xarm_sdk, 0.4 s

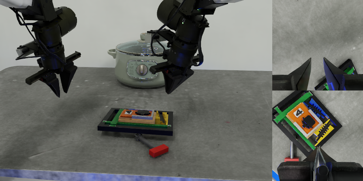R 289 -65 123, 24 23 -94, 70 -72 0, 0. L 305 221 101, 25 0 -97, 83 -52 22, 22. Camera -338 -46 368, 93 9 -37, 10 -99 0
right.set_servo_cartesian([289.1, -65.5, 123.5, 179.9, -19.3, 44.1])
right.set_gripper_position(0)
left.set_servo_cartesian([304.9, 221.2, 100.9, 167.4, -7.7, 59.9])
left.set_gripper_position(212)

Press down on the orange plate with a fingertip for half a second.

right.set_servo_cartesian([290.2, -64.7, 125.5, 179.8, -19.7, 44.0])
left.set_servo_cartesian([304.9, 221.2, 100.8, 167.4, -7.7, 59.9])
left.set_gripper_position(247)
